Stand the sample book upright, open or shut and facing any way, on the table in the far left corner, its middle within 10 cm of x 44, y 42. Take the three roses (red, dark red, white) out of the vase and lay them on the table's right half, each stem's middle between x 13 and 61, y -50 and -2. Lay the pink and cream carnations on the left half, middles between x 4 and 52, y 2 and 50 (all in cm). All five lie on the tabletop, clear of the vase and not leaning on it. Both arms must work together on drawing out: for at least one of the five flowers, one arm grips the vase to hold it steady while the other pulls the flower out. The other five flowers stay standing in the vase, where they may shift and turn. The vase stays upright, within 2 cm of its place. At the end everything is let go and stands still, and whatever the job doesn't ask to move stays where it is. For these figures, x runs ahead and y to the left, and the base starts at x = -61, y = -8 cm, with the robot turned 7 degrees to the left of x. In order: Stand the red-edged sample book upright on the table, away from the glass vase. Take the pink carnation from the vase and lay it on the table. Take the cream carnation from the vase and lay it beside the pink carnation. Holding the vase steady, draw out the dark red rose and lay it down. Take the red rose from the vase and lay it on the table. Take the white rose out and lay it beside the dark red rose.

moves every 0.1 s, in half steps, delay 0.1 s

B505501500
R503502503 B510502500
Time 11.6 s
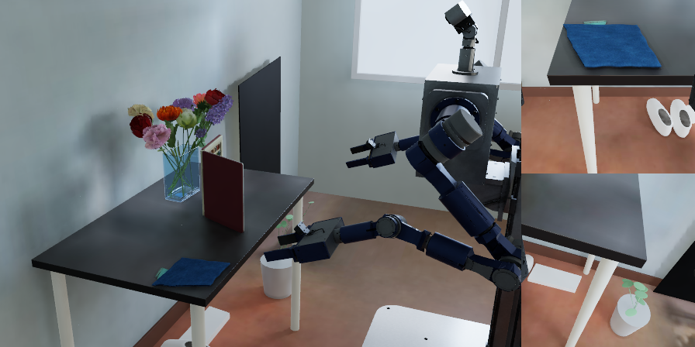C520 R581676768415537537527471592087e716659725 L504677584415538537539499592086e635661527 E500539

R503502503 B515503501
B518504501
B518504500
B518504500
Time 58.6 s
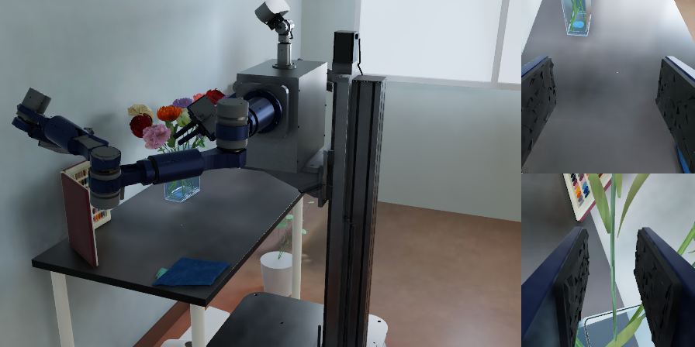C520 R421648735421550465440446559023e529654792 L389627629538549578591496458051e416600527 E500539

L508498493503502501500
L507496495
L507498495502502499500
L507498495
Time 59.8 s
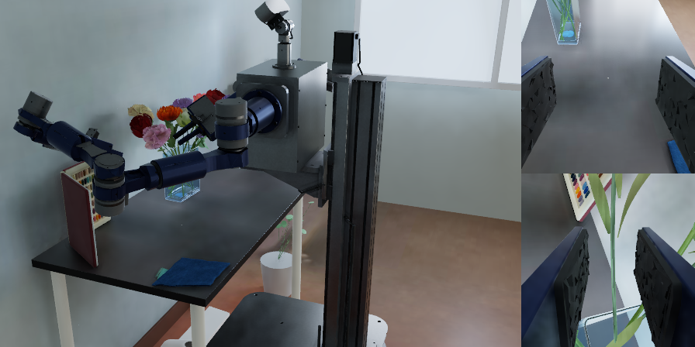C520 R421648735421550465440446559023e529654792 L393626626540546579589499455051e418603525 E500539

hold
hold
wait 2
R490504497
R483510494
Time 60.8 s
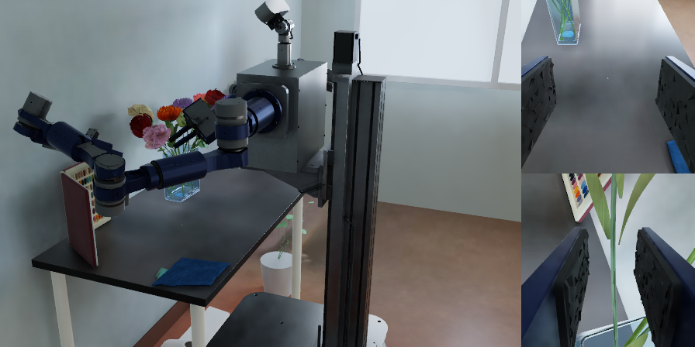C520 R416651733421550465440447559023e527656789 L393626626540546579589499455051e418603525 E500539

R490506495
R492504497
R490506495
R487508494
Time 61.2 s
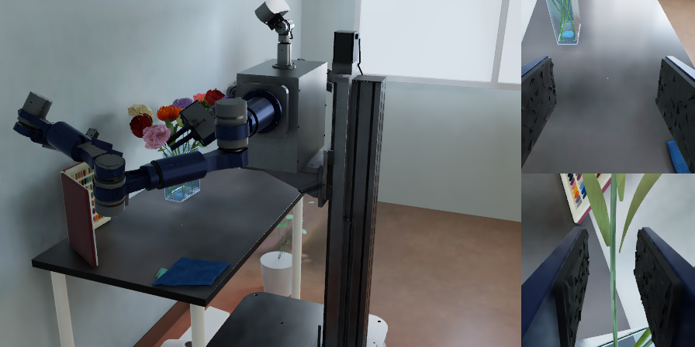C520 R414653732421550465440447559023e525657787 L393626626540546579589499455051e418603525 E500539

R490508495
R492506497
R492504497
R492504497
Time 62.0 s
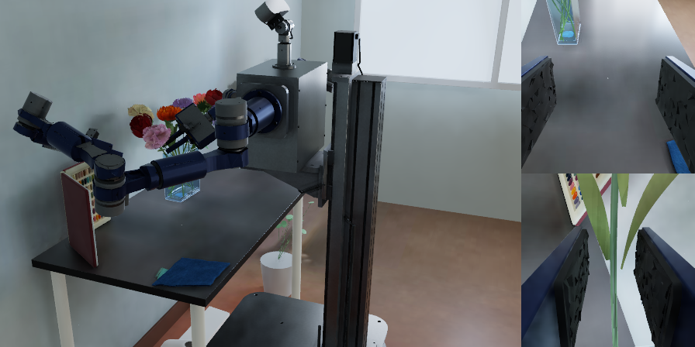C520 R410655731421550465440447560023e523658784 L393626626540546579589499455051e418603525 E500539

R495504498
R492506497
R492504497
R495504498
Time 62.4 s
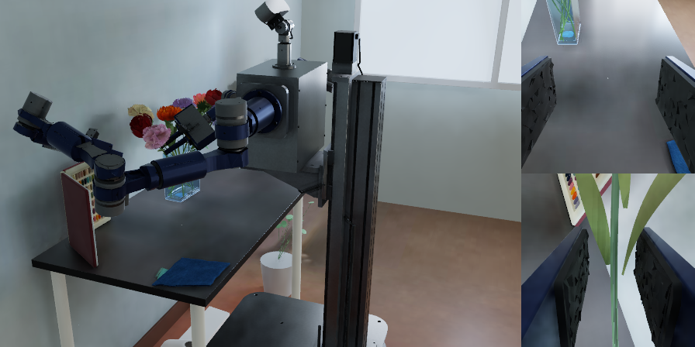C520 R409655730421550465440447559023e523658783 L393626626540546579589499455051e418603525 E500539

R495504498
R494504496
R495504498
R497502499500500500483
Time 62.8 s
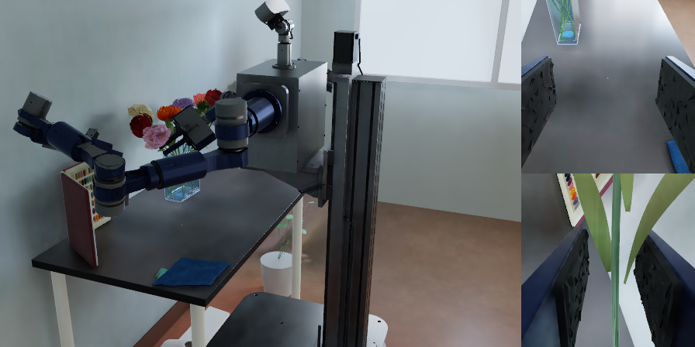C520 R408656730421550465440447559023e522658783 L393626626540546579589499455051e418603525 E500539

R498500501500500500483
hold
hold
hold
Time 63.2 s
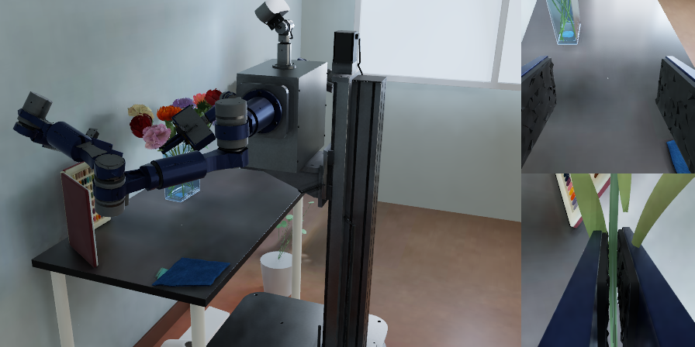C520 R407656730421550465440446560003e522658782 L393626626540546579589499455051e418603525 E500539

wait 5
R502492493
R501482487498500501500
R500478483496498501500
R500478483
R500480483
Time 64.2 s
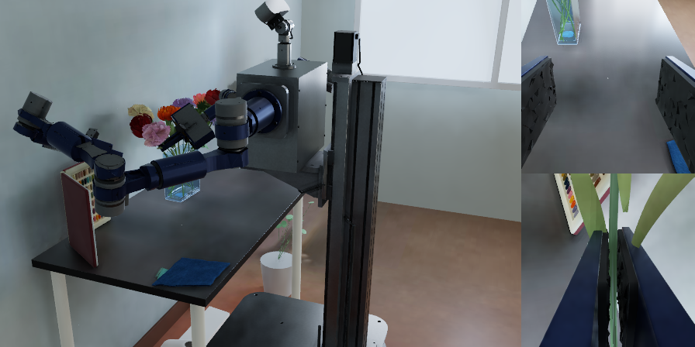C520 R408652727421550464440447560003e519658781 L393626626540546579589499455051e418603525 E500539

R499482486498500501500
R498482484
R499482481
R498480479
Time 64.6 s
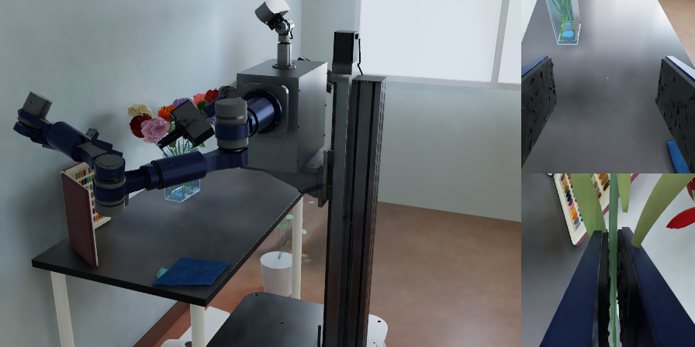C520 R407648722421549464440447560003e515657779 L393626626540546579589499455051e418603525 E500539

R496480480
R497488488
R499488487
R497484482
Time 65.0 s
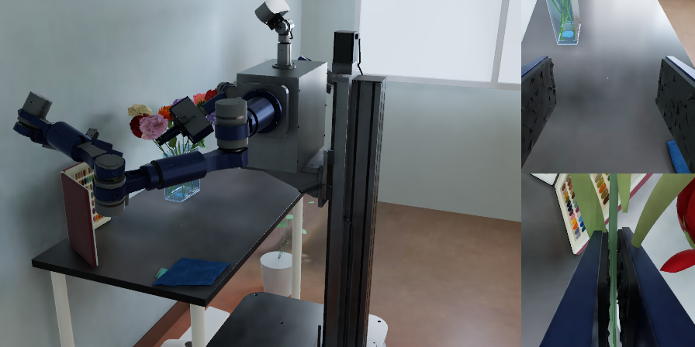C520 R407645719421549464440447560003e511656776 L393626626540546579589499455051e418603525 E500539

R496480480
R498480479
R499488487
R497488488
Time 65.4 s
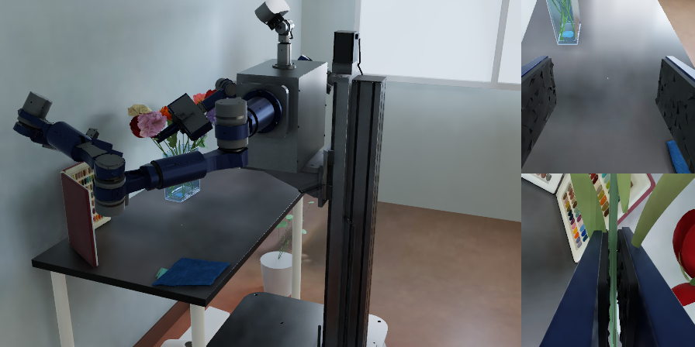C520 R406641716421549463440447560003e507655774 L393626626540546579589499455051e418603525 E500539

R498484484
R496480480
R496480480
R499488487
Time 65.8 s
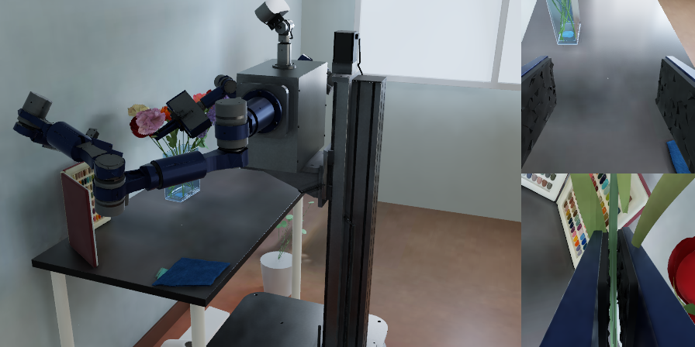C520 R406638712421549464440447560003e503654771 L393626626540546579589499455051e418603525 E500539

R497488488
R497484482
R496480480
R497480482
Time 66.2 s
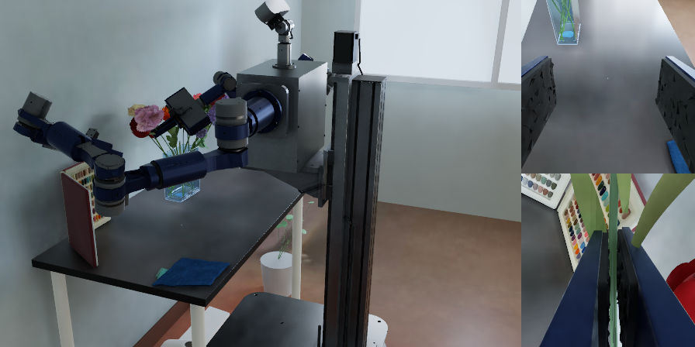C520 R405634709421549464440447560003e500652769 L393626626540546579589499455051e418603525 E500539

R498488490
R497488488
R496482484
R497478482
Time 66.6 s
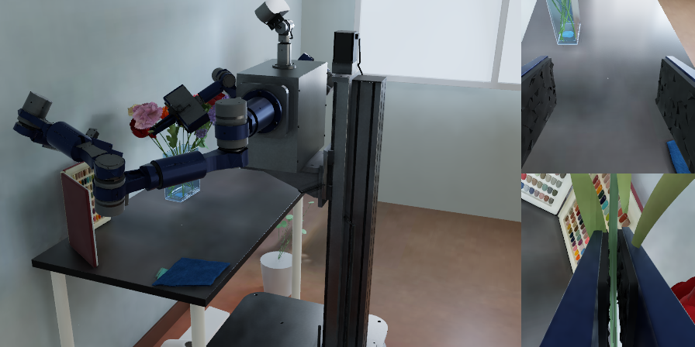C520 R405630705421549464440447560003e496650766 L393626626540546579589499455051e418603525 E500539

R497480482
R497488488
R498486490
R497480486
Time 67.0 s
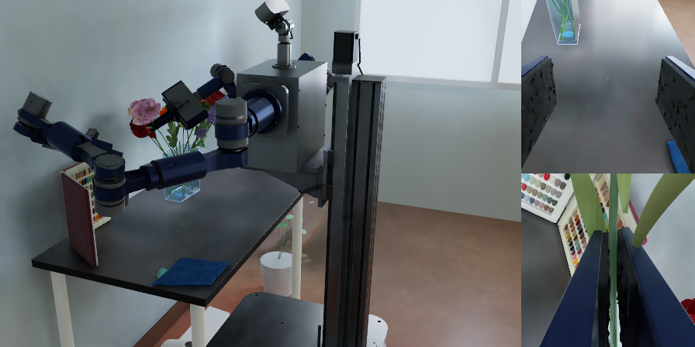C520 R404628703421549464440447560003e492647763 L393626626540546579589499455051e418603525 E500539

R496476484
R499478486
R499476487
R497474488
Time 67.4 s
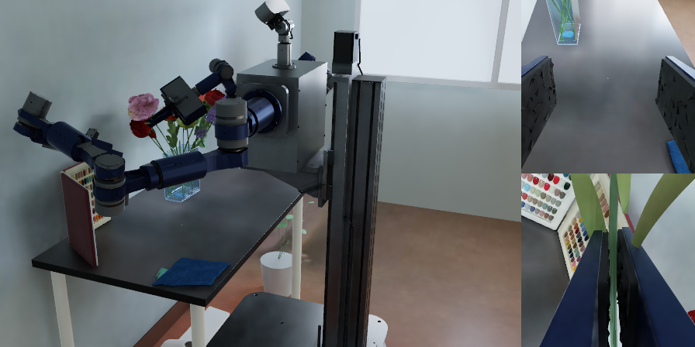C520 R404623700421549463440447560003e488644761 L393626626540546579589499455051e418603525 E500539

R498480490
R500492496
hold
hold
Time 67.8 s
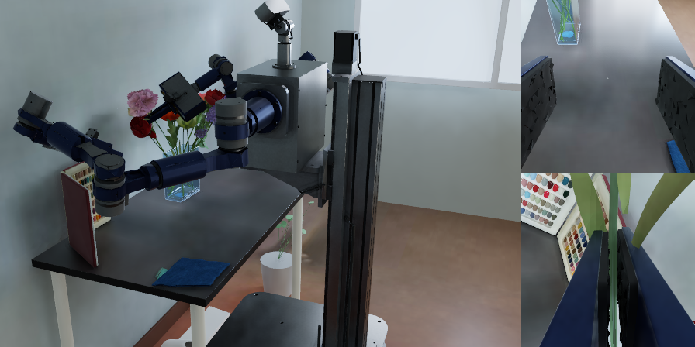C520 R403620699421549463440447560003e486642759 L393626626540546579589499455051e418603525 E500539

hold
R498490494
R497480488
R498476484
R497480488
R495486487498500494500
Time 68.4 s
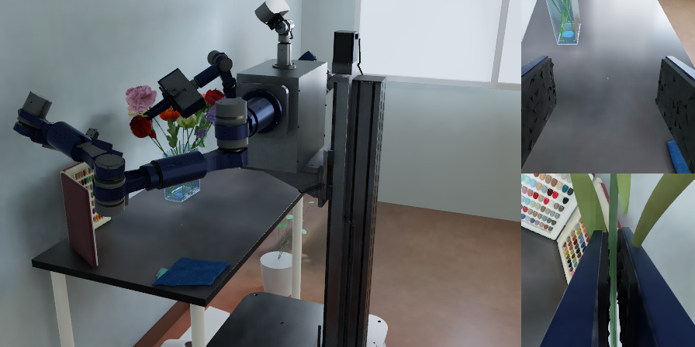C520 R403616696421549463440447560003e482638756 L393626626540546579589499455051e418603525 E500539

R493492483497500486500
R492506484496502480500
R490518487495502476500
R492518490496502478500
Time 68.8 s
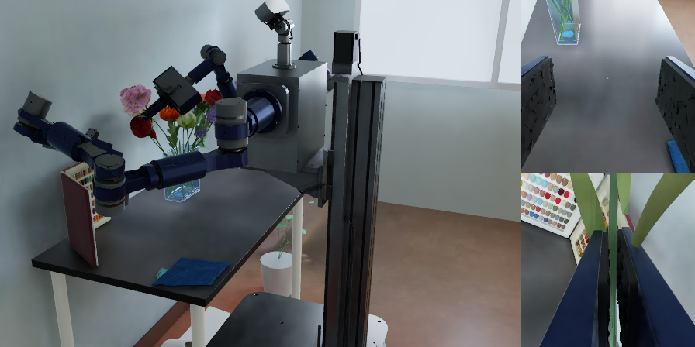C520 R401618693428559463434458562003e478633752 L393626626540546579589499455051e418603525 E500539

R493520492496502480500
R494524490496502480500
R494524490496502478500
R495516493498502484500
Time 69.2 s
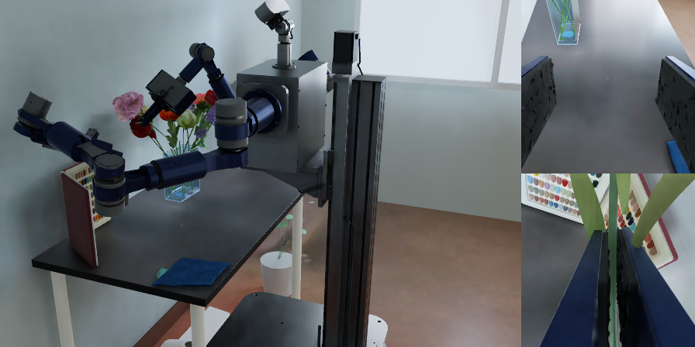C520 R400623691438569462429471564003e476629748 L393626626540546579589499455051e418603525 E500539

R497516493497502488500
R496524491497504488500
R498526490499504486500
R498526490499504486500
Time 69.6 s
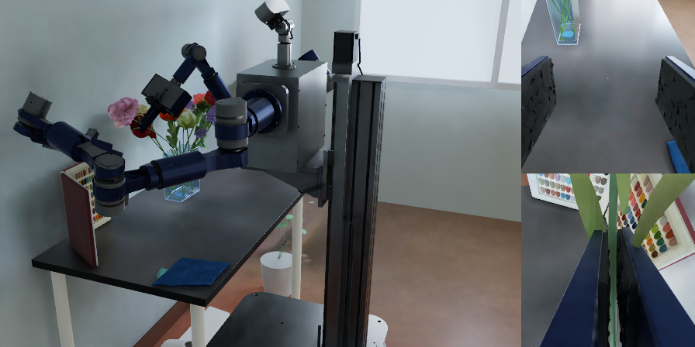C520 R399628689445575463428480566003e475627745 L393626626541546579589499455051e418603525 E500539

R498524490497504486500
R498524490497504488500
R500526489498504490500
R500526489498504490500
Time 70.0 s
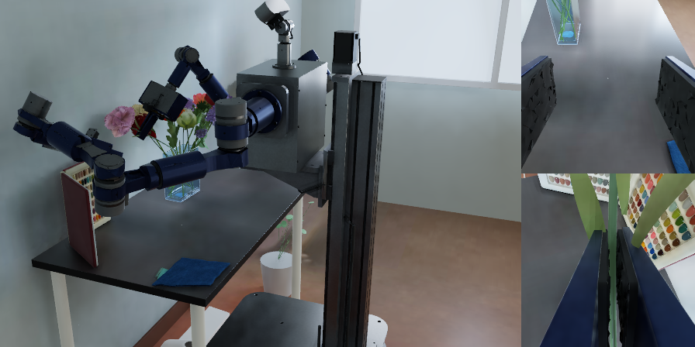C520 R399633687451579463429488569003e474626742 L393626626541546579589499455051e418603525 E500539

R498524490498506490500
R500526489498506490500
R500526489498504490500
R499520492499502492500
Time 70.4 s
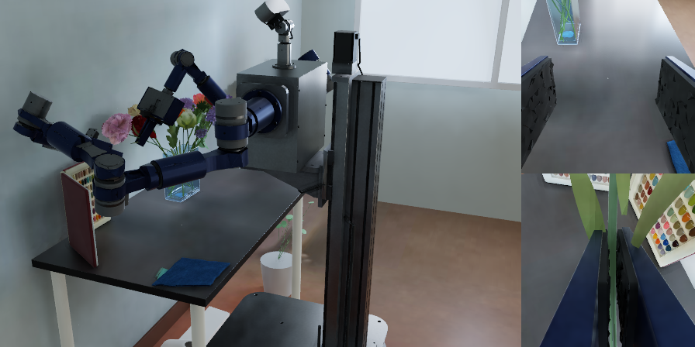C520 R399639685455582464431494572003e474626740 L393626626541546579589499455051e418603525 E500539

R501520491499504492500
R501524491499506492500
R500526489499504492500
R502526488499504492500
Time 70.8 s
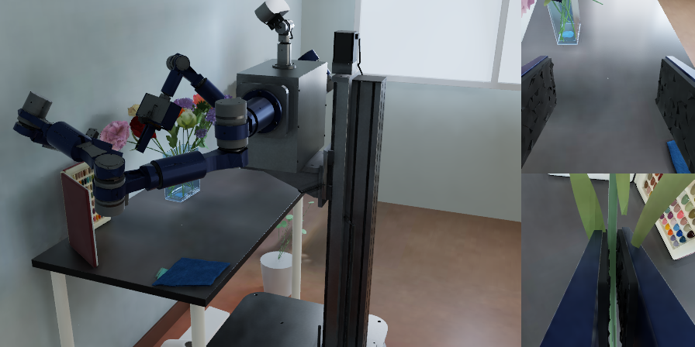C520 R399644683459584465433499574003e475626738 L393626626541546579589499455051e418603525 E500539

R502524488499506492500
R502526488499504492500
R502526488500504494500
R501522491500506494500
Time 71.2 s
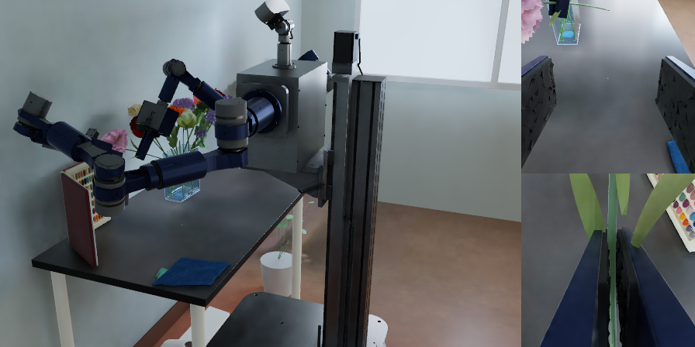C520 R399648681462586466436502577003e475627736 L393626626541546579589499455051e418603525 E500539

R501522491499504492500
R503524490499504492500
R503526490500506494500
R502526488500506494500
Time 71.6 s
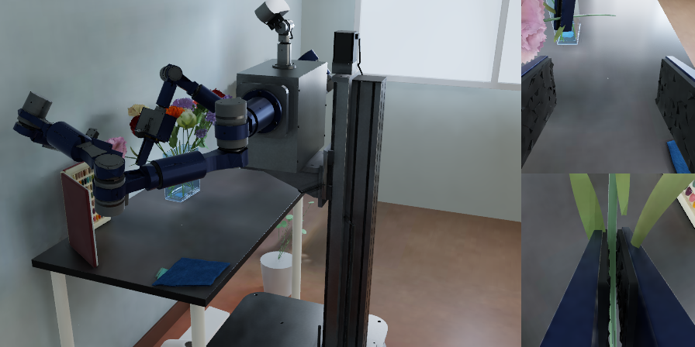C520 R399654679466588467439506579003e475627734 L393626626541546579589499455051e418603525 E500539

R504526488499506492500
R504526490499506492500
R504526490499506492500
R503520490500506494500
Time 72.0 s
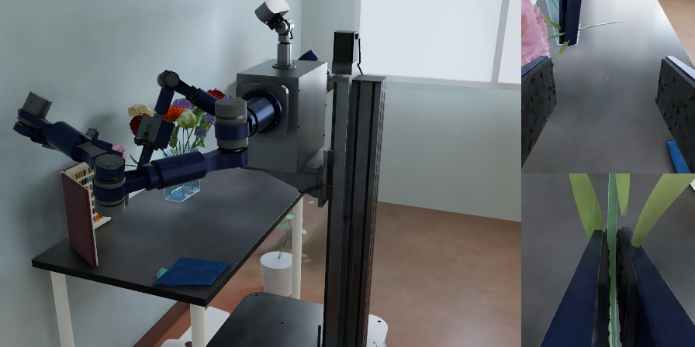C520 R400659677470590468443511582003e476627731 L393626626541546579589499455051e418603525 E500539

R503520490500506494500
R504524490500506494500
R506526489500508494500e508508482
R506526489500508494500
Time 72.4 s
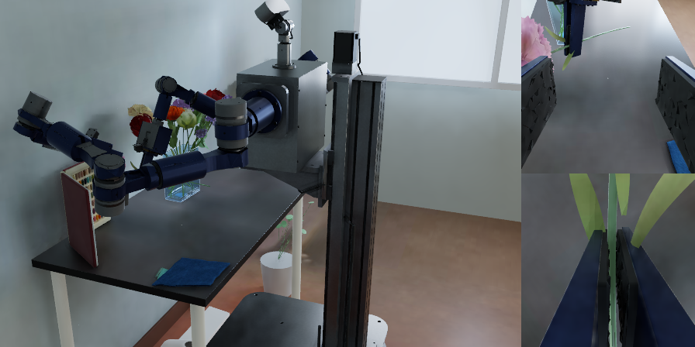C520 R401665674473591469449513585003e477628728 L393626626541546579589499455051e418603525 E500539

R506526489499508492500
R505524491499508492500
R504524490500506494500
R504516494
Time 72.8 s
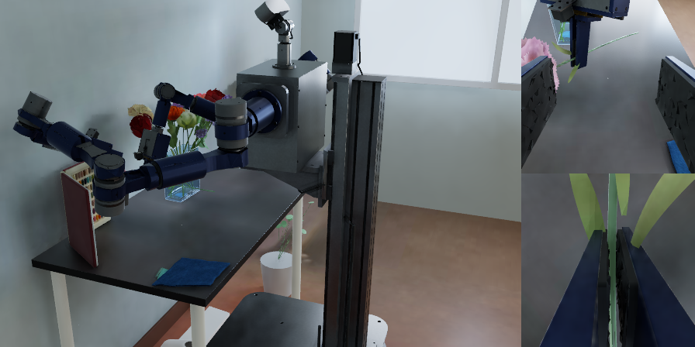C520 R402670672476592470454516587003e478629726 L393626626541546579589499455051e418603525 E500539

R506516493499506496500
R507522491500510494500
R509524490500508494500
R509524490500508494500
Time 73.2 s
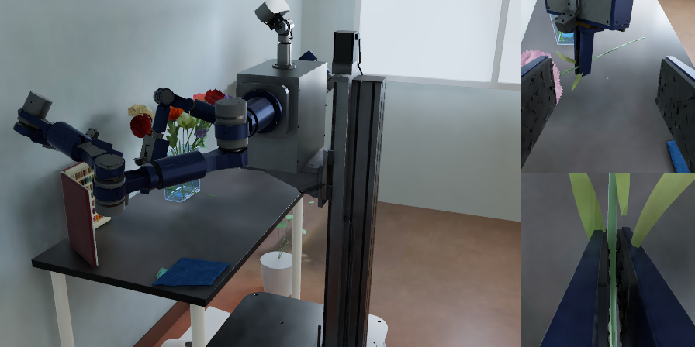C520 R404674671478593471460518590003e479629724 L393626626541546579589499455051e418603525 E500539

R510524492500510494500
R509524490500510494500
R506520493500506494500
R506520493500506494500
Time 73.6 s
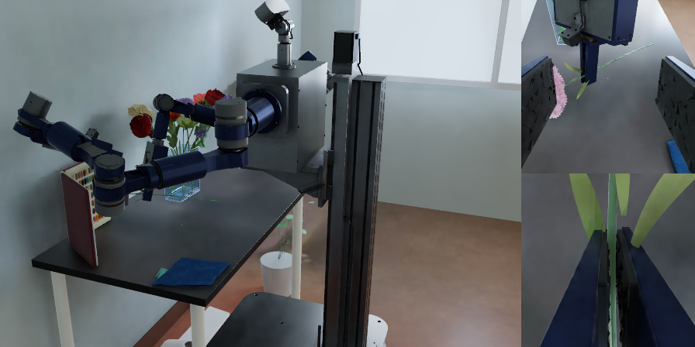C520 R406680669481594472467520592003e480630722 L393626626541546579589499455051e418603525 E500539

R508524493500508496500
R510524492500508496500
R510524492500508494500
R510524492500510494500
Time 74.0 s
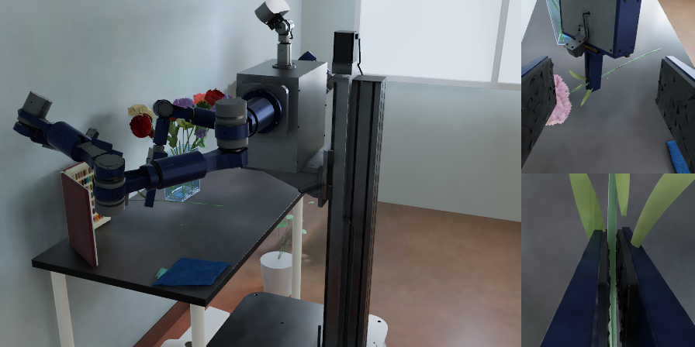C520 R407685667483595473475522594003e481631721 L393626626541546579589499455051e418603525 E500539

R510526492500510494500
R510526492500508496500
R507514495
R503516497499504498500
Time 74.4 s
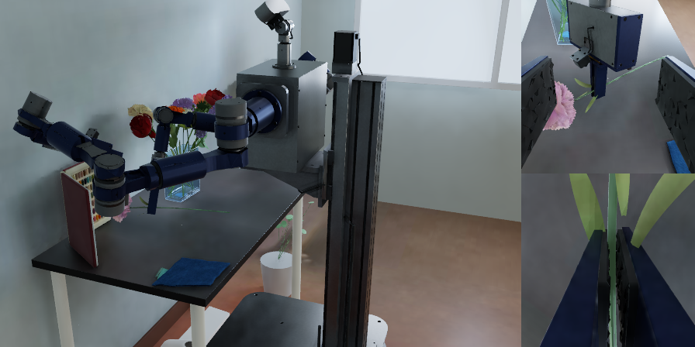C520 R409689666485595474480522595003e482631719 L393626626541546579589499455051e418603525 E500539

R504524494500504496500
R507526495500504496500
R505524496499506496500
R503524497499506498500
